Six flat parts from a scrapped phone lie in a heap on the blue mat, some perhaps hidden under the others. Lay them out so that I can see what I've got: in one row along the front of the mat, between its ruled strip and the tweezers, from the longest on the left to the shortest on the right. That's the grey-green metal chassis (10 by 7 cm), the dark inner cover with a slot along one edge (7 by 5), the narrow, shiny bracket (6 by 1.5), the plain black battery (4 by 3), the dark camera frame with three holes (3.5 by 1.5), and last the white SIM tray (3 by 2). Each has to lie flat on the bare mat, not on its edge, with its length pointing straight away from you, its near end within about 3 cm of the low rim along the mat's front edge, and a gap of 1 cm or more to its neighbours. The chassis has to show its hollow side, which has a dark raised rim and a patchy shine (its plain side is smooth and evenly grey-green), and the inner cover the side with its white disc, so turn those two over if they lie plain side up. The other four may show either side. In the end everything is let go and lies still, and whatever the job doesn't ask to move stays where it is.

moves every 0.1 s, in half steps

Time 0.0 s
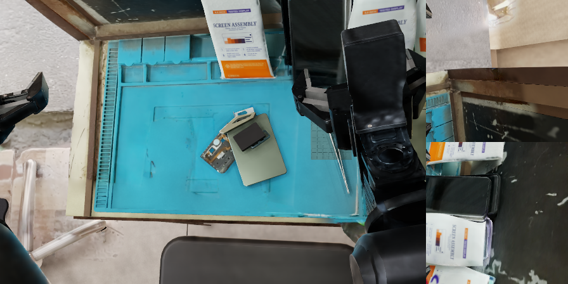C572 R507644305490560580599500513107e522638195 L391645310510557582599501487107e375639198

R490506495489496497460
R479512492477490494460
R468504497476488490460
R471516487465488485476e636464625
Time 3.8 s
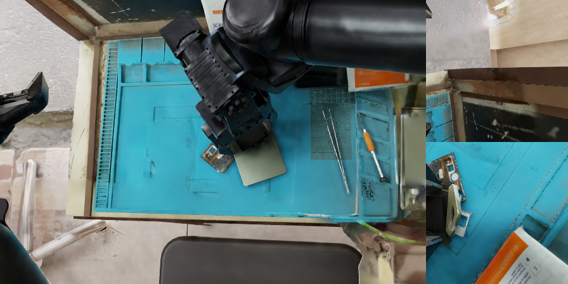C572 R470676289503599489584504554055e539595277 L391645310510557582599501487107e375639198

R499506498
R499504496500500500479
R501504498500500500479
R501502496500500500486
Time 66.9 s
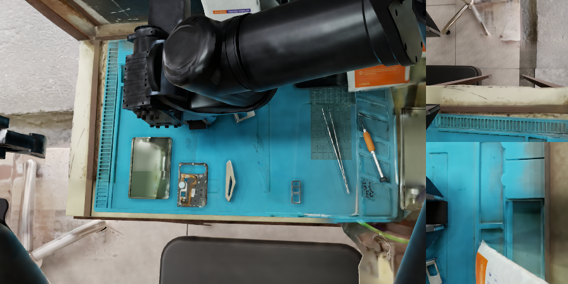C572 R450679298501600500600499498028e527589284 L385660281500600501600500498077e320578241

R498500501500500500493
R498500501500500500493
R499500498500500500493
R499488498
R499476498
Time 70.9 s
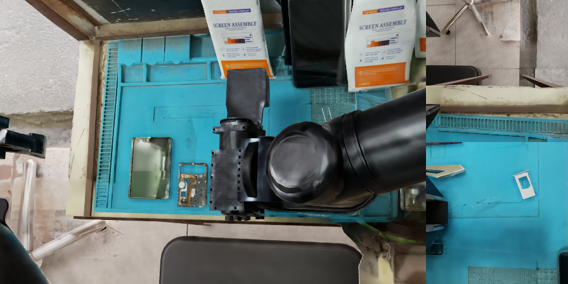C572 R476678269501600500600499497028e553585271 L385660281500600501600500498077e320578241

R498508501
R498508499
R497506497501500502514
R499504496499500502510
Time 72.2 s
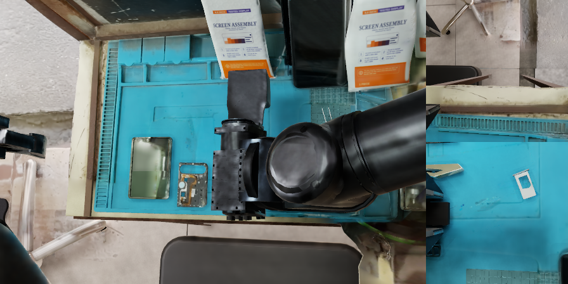C572 R476678269500600500600500497037e553585271 L385660281500600501600500498077e320578241

R500472500
R494456523502492501508
R490448545502482501508
R485464571504480501505
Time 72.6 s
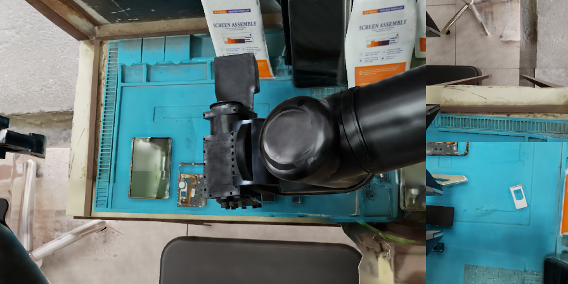C572 R475671273500600499600500506043e552580273 L385660281500600501600500498077e320578241

R481484580504480501500
R485494565502486499500
R486498558502488499500
R486504552502486501500
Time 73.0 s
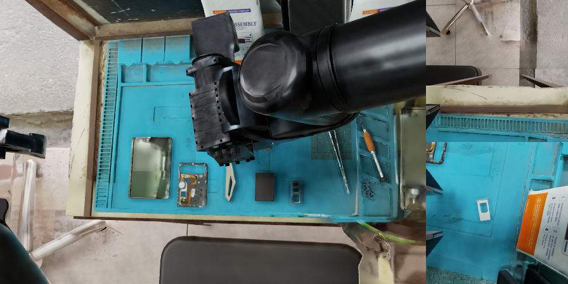C572 R471670285500600499598500517044e547577277 L385660281500600501600500498077e320578241

R489504549502488501500e479502514
R492502538502490499500e482506509
R493504525500494500500
R493504519500494500500
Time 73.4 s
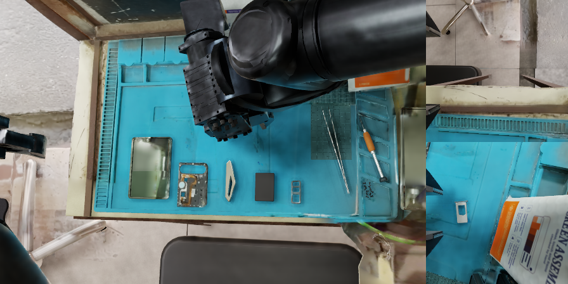C572 R470671292500600500597500524044e543577280 L385660281500600501600500498077e320578241

R495502518500494500500
R494502516500494500500
R494500516502494501500
R496500516502494501500
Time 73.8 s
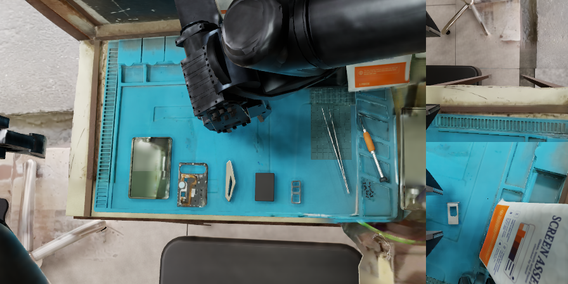C572 R469672295500600500596500528044e541576281 L385660281500600501600500498077e320578241

R496498516500494500500
R496498516
R497498511502498499500
R497498505
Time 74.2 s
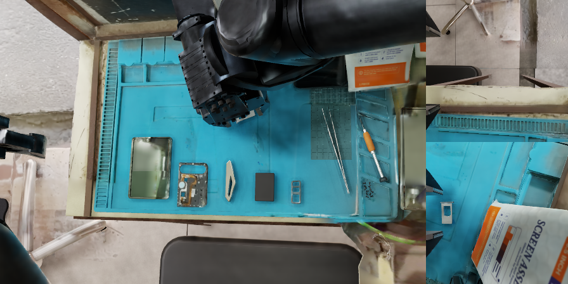C572 R469672297501600500595499530044e539576282 L385660281500600501600500498077e320578241

hold
hold
hold
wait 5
R500516500
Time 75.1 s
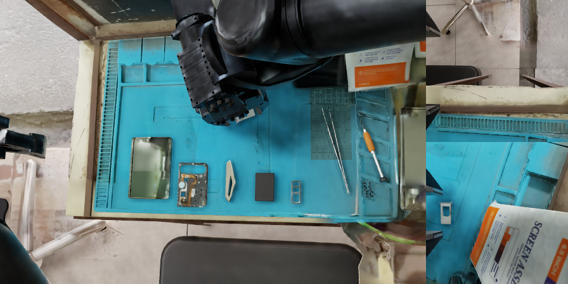C572 R468672297501600501595499530044e539576282 L385660281500600501600500498077e320578241

R500530500502498501500
R503534495
R502530493501500502500
R501522496
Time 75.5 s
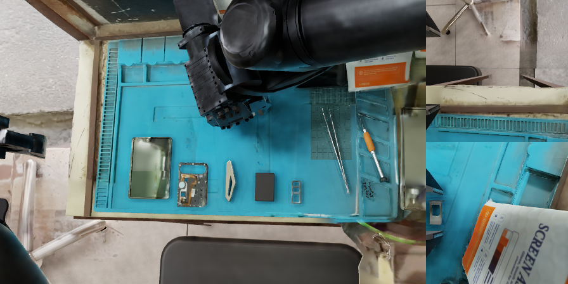C572 R468677298499600504595499531044e538578282 L385660281500600501600500498077e320578241

R500518494
R501512496
R501508496
R501506498498502501480
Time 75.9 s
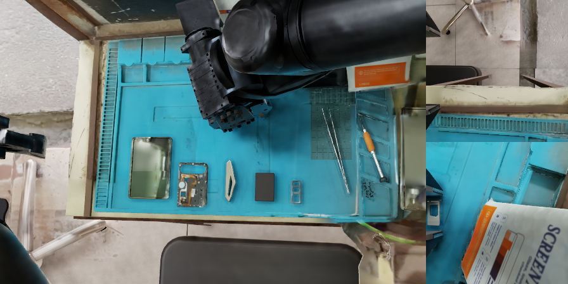C572 R468679297499600503595500531041e538579282 L385660281500600501600500498077e320578241

R501504498498502501480
R501504496500500500486
R501502496500500500494
R501502496498500501494
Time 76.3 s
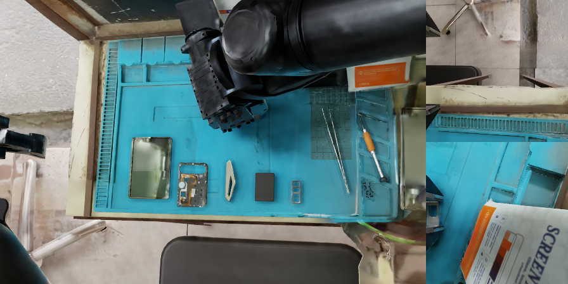C572 R468679297499600503595500531030e538580282 L385660281500600501600500498077e320578241

R501504498498500499494
R502490499500500500504
R502478499
R501458502
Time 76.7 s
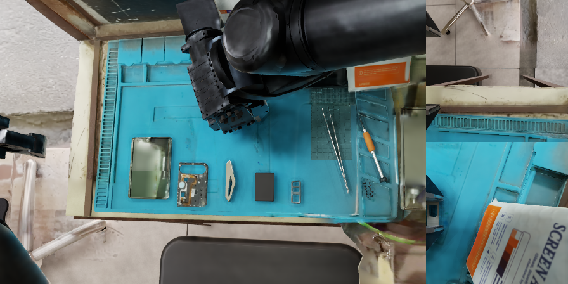C572 R469677296499600502595500531030e539579282 L385660281500600501600500498077e320578241

R498444507
R498460507e511492495
R498482507e507502496
hold
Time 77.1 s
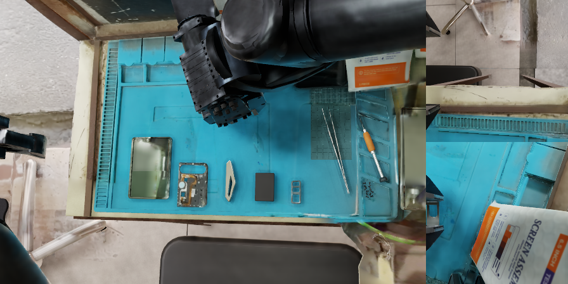C572 R469671297499600503595500531030e541576281 L385660281500600501600500498077e320578241

hold
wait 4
R509500493499488498500
R516498485499474498500
R524496476500466500500
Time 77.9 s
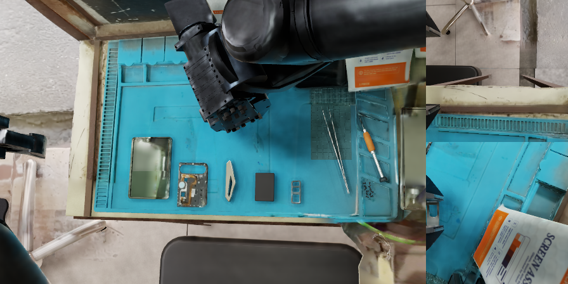C572 R471671294499600503590499543030e542576281 L385660281500600501600500498077e320578241

R531494470500464500500
R534496467499464498500
R534496467500462500500
R534496467500462500500e521498488
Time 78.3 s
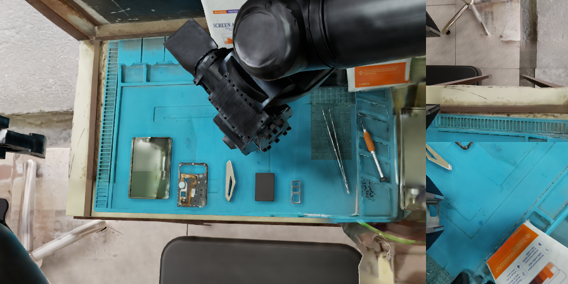C572 R478670287499600502574499567030e545573279 L385660281500600501600500498077e320578241

R534496467499464498500e521502486
R529498465498464501500
R531500462498462501500
R533500463498462501500
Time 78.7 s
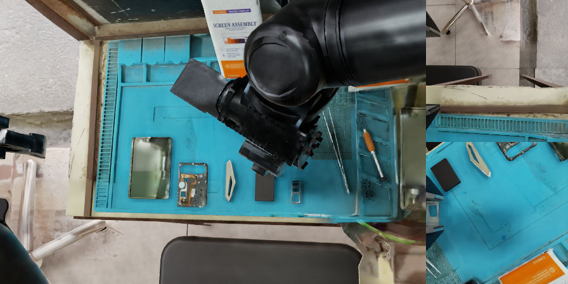C572 R484670280499600502553499585030e549573276 L385660281500600501600500498077e320578241

R531500464498462501500
R532500466499464498500
R531498464499462498500
R533500463498462501500
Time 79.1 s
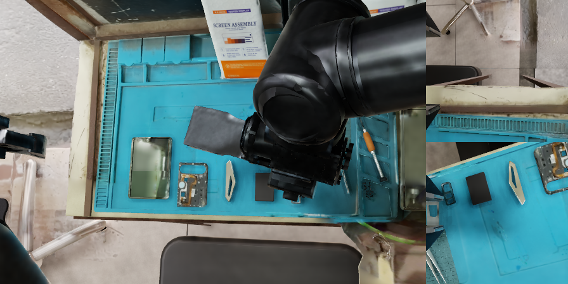C572 R491671273500600501526499596030e553573273 L385660281500600501600500498077e320578241

R533502463498464501500e526506476
R520500476500480500500
R510508478498482501500
R514518483500476500500
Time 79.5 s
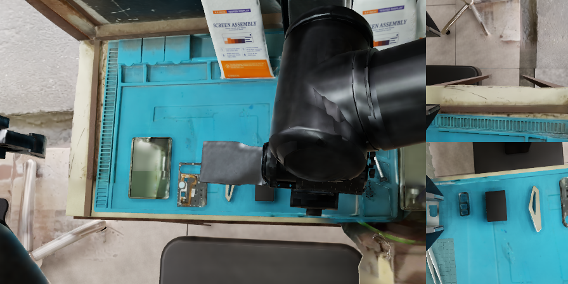C572 R495672269499600502508498600030e556574270 L385660281500600501600500498077e320578241

R513514480498482499500
R506514486496494499500
R501518496
R501518496e490500509
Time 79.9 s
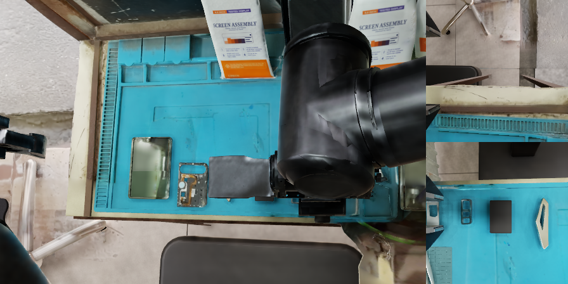C572 R496675267499600500503500600030e556575270 L385660281500600501600500498077e320578241

R501512496e490496509
R503508503
R499510504
R500512500
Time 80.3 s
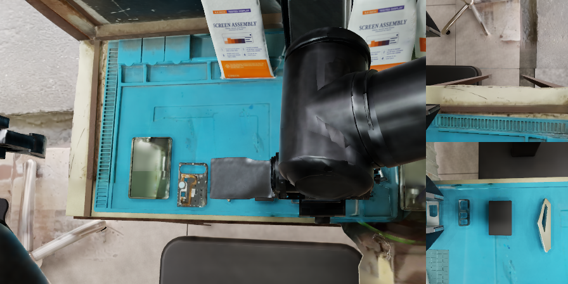C572 R496677267499600501503499600030e555575271 L385660281500600501600500498077e320578241

R499512498
R499510498
R499506498
R499504498
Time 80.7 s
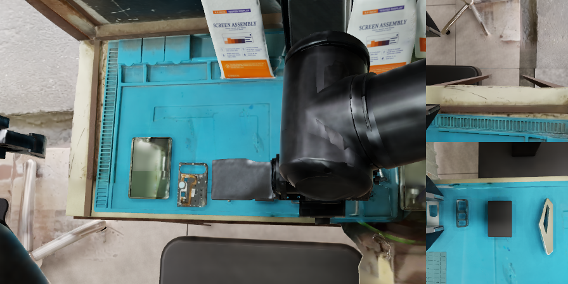C572 R496679267499600500503500600030e555576271 L385660281500600501600500498077e320578241

R500504500500500500514
R500502500500500500510
R499502498500500500506
hold
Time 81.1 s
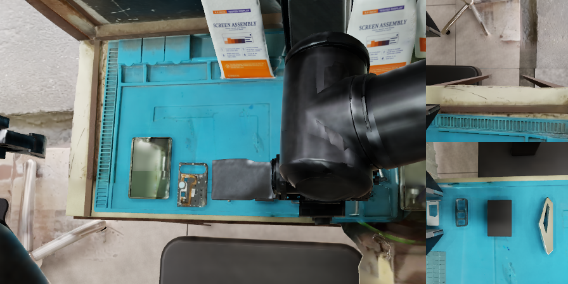C572 R496679267499600501503499600040e555576271 L385660281500600501600500498077e320578241

hold
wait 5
R500486500
R500472500
R504440520
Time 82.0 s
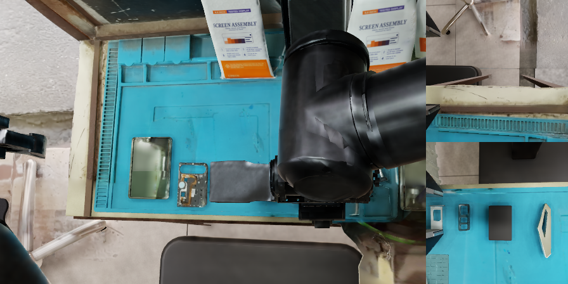C572 R496675266500600499503501600040e556574271 L385660281500600501600500498077e320578241

R509418537
R511424559
R515440568
R519446572
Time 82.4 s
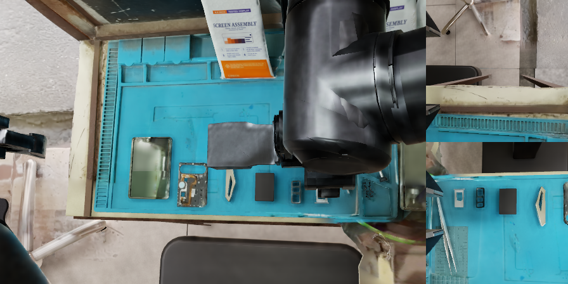C572 R499662275499600499502501600040e559564268 L385660281500600501600500498077e320578241

R518446570
R517456560
R513466546
R509480524
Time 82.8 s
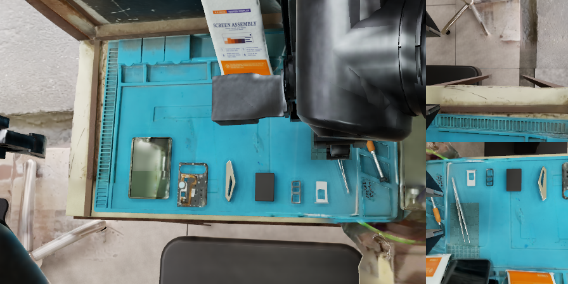C572 R502655285499600500503500600040e561558265 L385660281500600501600500498077e320578241

R503492512
R501498504
hold
hold
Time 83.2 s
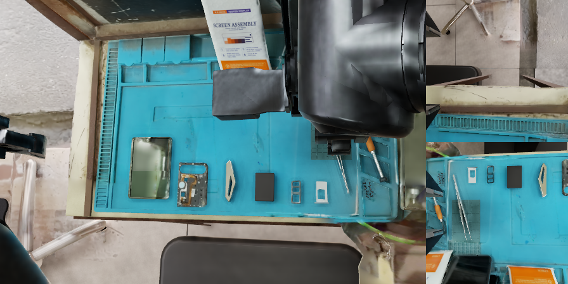C572 R502655286499600500503500600040e561557265 L385660281500600501600500498077e320578241

hold
hold
hold
hold
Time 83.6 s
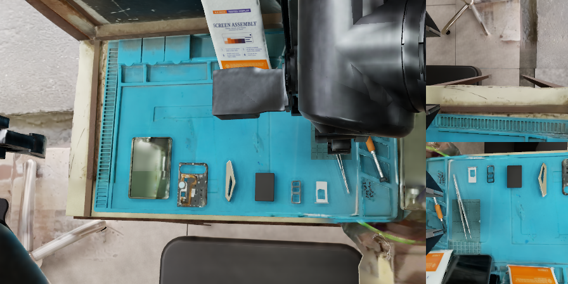C572 R502654286499600500503500600040e561557265 L385660281500600501600500498077e320578241

hold
hold
hold
hold
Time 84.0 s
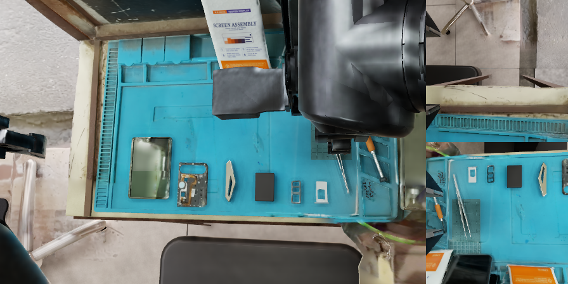C572 R502654286499600501503500600040e561557265 L385660281500600501600500498077e320578241

done
